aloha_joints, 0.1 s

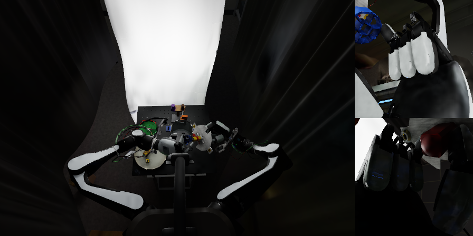R joints -61 -56 76 -16 81 38, 354 -138 216, -40 80 45, -90 -43 -4, 26, tips 39 97 69, 43 48 76, 23 76 1, 39 72 -12, 53 71 -25. L joints 18 -53 50 72 -74 66, 304 -37 284, 20 -72 -66, -69 -58 43, 44, tips 32 -108 77, 36 -41 85, 15 -76 10, 30 -76 -4, 44 -76 -15. Camera -127 35 1157, 54 -3 -84, -4 -100 1
[0.310, -0.922, 0.869, 1.257, -1.290, 1.160, 0.47, 0.032, -0.108, 0.077, 0.036, -0.041, 0.085, 0.015, -0.076, 0.010, 0.030, -0.076, -0.004, 0.044, -0.076, -0.015, -1.069, -0.983, 1.318, -0.271, 1.406, 0.657, 0.27, 0.039, 0.097, 0.069, 0.043, 0.048, 0.076, 0.023, 0.076, 0.001, 0.039, 0.072, -0.012, 0.053, 0.071, -0.025]

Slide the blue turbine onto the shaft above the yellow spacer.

[0.306, -0.933, 0.881, 1.260, -1.295, 1.146, 0.00, 0.032, -0.108, 0.077, 0.036, -0.041, 0.085, 0.015, -0.076, 0.010, 0.031, -0.076, -0.004, 0.044, -0.076, -0.015, -1.069, -0.983, 1.318, -0.271, 1.406, 0.657, 0.00, 0.040, 0.097, 0.068, 0.043, 0.048, 0.076, 0.023, 0.076, 0.001, 0.039, 0.072, -0.012, 0.053, 0.071, -0.025]
